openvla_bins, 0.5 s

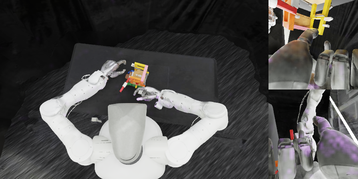R 17 50 1100, -89 39 -22, 41 53 -74, 41, tips -48 -71 200, -46 -120 200, -24 -78 98, -3 -82 92, 18 -87 80. L -69 -156 1156, 74 -12 66, 3 -98 -22, 31, tips -46 73 197, -45 112 197, -25 75 101, -5 78 96, 15 80 86. Camera 1288, -1 -30 -96

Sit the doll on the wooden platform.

144 124 141 150 141 130 130 127 130 128 127 125 128 128 128 128 128 128 128 128 128 128 128 128 128 128 128 128 89 128 128 128 128 128 128 128 128 128 128 128 128 128 128 128
